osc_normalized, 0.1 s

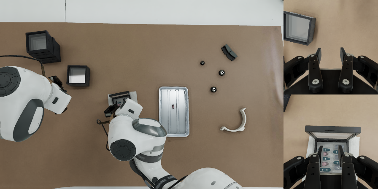R 513 79 75, 48 11 -87, 23 -97 0, 31. L 526 297 151, 3 1 -100, -97 -23 -3, 44. Camera 427 7 886, 15 -3 -99, 0 -100 3

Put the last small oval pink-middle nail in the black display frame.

[0.002, -0.036, 0.003, -0.025, 0.066, 0.078, 0.30, 0.000, 0.000, 0.000, 0.000, 0.000, 0.000, 0.00]
